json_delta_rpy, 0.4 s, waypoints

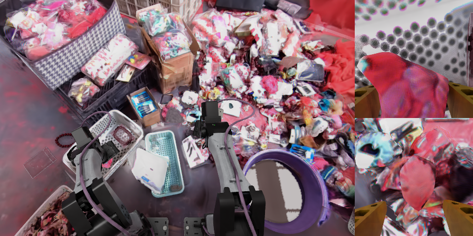R 354 -137 103, 35 -13 -93, -28 -96 3, 69. L 271 302 35, 21 11 -97, 63 -78 5, 72. Camera 63 5 884, 41 -1 -91, 0 -100 1

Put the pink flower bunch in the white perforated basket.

{"right": {"position": {"x": -0.9, "y": -1.8, "z": -3.8}, "rotation": {"roll": -0.2, "pitch": 0.1, "yaw": -0.8}}, "left": {"position": {"x": 2.9, "y": 7.4, "z": -1.7}, "rotation": {"roll": 2.4, "pitch": -0.7, "yaw": 0.5}, "grip": 0.70}}
